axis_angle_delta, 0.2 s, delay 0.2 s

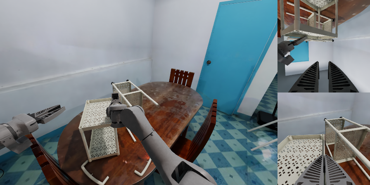R 681 183 286, 84 25 -49, 26 -96 -5, 2. L 514 416 398, 90 -42 -4, 42 91 0, 29. Base. Camera 45 24 729, 89 -1 -45, 0 -100 1

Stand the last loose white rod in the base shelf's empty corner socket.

right position: 0.0 0.0 -0.6; rotation: -0.31 0.80 -0.52 0.1; gripper: 0.0
left position: 0.0 0.0 0.0; rotation: 0.93 -0.26 0.24 0.1; gripper: 3.0
base: 0.0 0.0 0.0
